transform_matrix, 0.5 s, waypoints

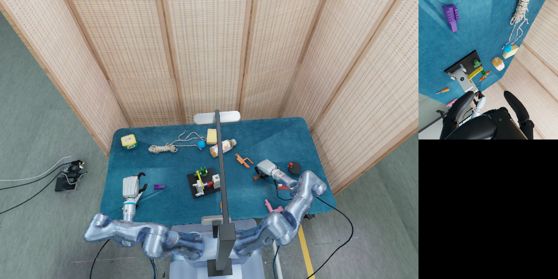R 411 -291 53, -26 48 -84, 87 49 1, 13, tips -28 101 106, -50 111 130, -52 87 95, -55 85 65, -70 83 53. L 345 359 225, 49 -67 -56, 81 10 58, 42, tips 23 96 121, 45 126 140, 38 76 82, 48 74 63, 62 70 51. Camera -181 36 1406, 54 -2 -84, -6 -100 -1
right matrix: -0.414 0.873 -0.258 0.411 0.732 0.488 0.475 -0.291 0.541 0.008 -0.841 0.053; gripper: 0.013; thumb: -0.028 0.101 0.106; index: -0.050 0.111 0.130; middle: -0.052 0.087 0.095; ring: -0.055 0.085 0.065; little: -0.070 0.083 0.053
left matrix: 0.335 0.806 0.488 0.345 0.736 0.099 -0.669 0.359 -0.588 0.583 -0.560 0.225; gripper: 0.042; thumb: 0.023 0.096 0.121; index: 0.045 0.126 0.140; middle: 0.038 0.076 0.082; ring: 0.048 0.074 0.063; little: 0.062 0.070 0.051

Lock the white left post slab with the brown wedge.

right matrix: -0.479 0.869 -0.125 0.428 0.498 0.386 0.777 -0.154 0.723 0.310 -0.617 0.193; gripper: 0.000
left matrix: 0.544 0.804 0.241 0.384 0.216 0.144 -0.966 0.214 -0.811 0.577 -0.096 0.268; gripper: 0.038
